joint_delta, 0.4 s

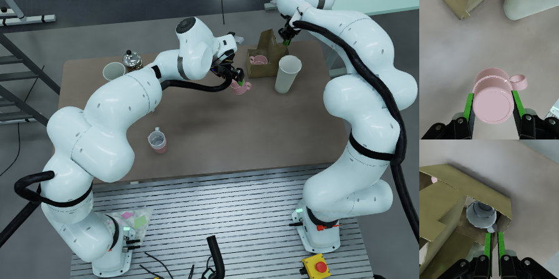R joints -8 23 11 -86 1 105 -24, 655 -372 152, -7 8 -99, 48 -87 -11, 11. L joints -50 21 8 -97 -34 132 15, 487 -136 154, -4 -47 -88, -57 -71 41, 50. Camera -171 10 1131, 40 -2 -92, -10 -99 -2

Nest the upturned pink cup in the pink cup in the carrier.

R498490498564504424497501 L543461478453375500547460
